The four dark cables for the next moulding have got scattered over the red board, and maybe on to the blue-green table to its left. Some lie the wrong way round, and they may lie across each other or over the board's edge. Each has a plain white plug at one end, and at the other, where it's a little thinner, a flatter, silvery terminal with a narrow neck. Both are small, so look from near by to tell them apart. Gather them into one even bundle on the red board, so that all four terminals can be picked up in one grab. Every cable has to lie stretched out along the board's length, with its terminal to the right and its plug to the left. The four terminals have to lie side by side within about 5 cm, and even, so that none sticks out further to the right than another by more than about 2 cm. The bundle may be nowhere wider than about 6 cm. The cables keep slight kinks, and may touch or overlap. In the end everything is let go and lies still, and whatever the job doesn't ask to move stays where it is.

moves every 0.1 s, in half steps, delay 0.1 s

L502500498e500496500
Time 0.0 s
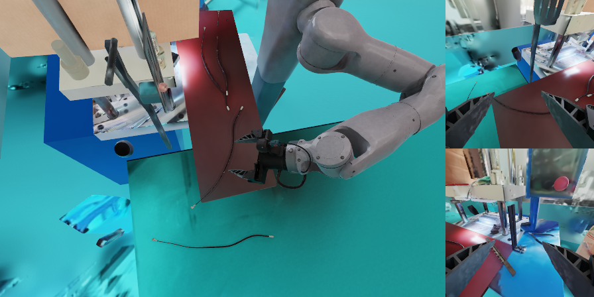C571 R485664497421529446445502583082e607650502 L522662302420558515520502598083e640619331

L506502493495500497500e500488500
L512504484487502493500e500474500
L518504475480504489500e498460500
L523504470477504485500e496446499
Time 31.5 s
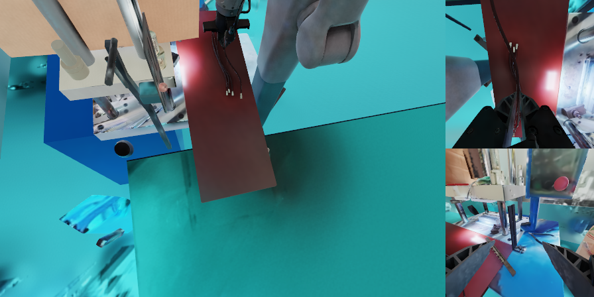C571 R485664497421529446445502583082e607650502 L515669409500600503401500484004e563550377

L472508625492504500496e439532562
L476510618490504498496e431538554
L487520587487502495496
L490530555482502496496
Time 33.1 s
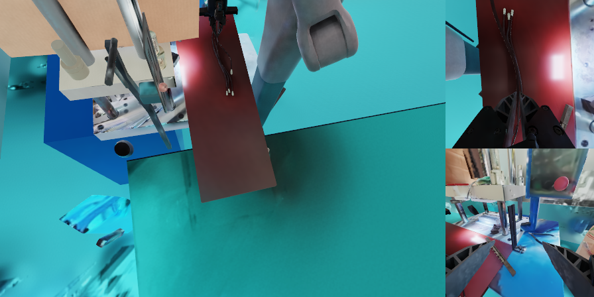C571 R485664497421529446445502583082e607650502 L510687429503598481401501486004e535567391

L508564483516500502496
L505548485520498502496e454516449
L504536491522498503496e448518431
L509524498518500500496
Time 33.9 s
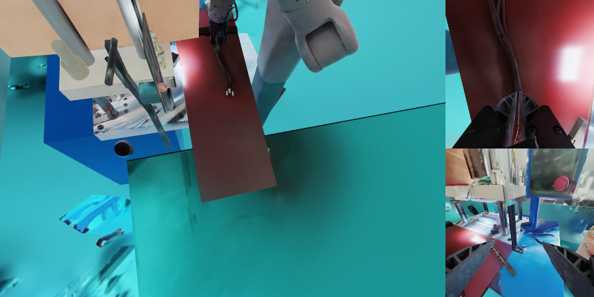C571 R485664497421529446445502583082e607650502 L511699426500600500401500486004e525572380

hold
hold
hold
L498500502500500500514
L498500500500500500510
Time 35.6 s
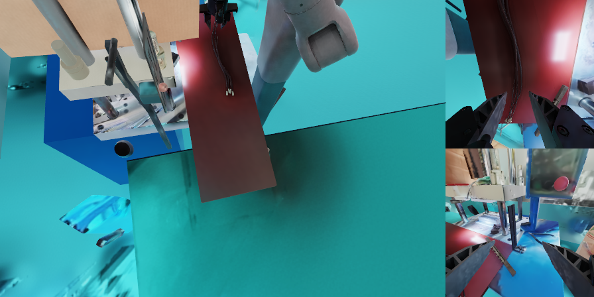C571 R485664497421529446445502583082e607650502 L507680442497599513401499486050e529567375

L484460582520502504520
L493476552512500503509
L501490525506500501505
L502496511
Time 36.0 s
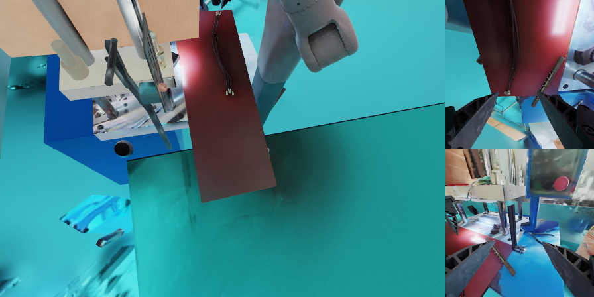C571 R485664497421529446445502583082e607650502 L505674454495597524401498486069e529567376

hold
hold
hold
hold
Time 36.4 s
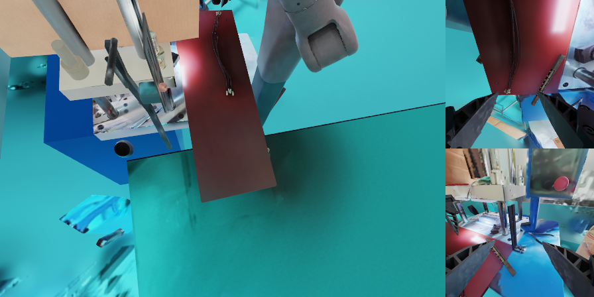C571 R485664497421529446445502583082e607650502 L505674454495597524401498486069e529567377

hold
hold
hold
hold
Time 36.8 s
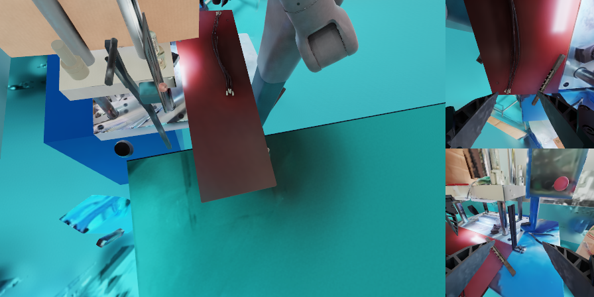C571 R485664497421529446445502583082e607650502 L505674455495597524401498486069e529567377

hold
hold
hold
hold
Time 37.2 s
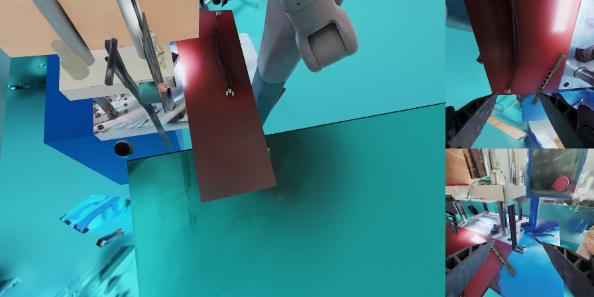C571 R485664497421529446445502583082e607650502 L505674455495597524401498486069e529567377

done
